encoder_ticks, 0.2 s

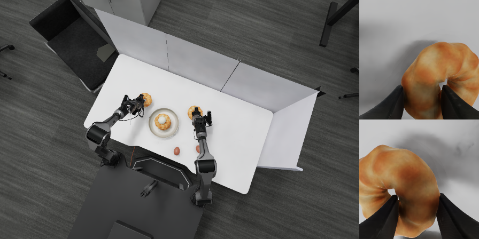R joints 28 121 -90 -1 43 91, 438 -88 74, 29 15 -94, -85 -42 -33, 37. L joints -7 100 -56 5 27 -95, 380 279 77, 37 0 -93, 93 -6 37, 35. Camera 143 -98 1387, 18 8 -98, 40 -92 0
2363,3427,1020,2038,2533,3079,37,1967,3185,1411,2099,2360,968,35

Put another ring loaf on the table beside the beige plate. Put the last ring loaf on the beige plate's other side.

2419,3285,1281,2027,2391,3090,32,1940,3029,1662,2110,2208,959,32
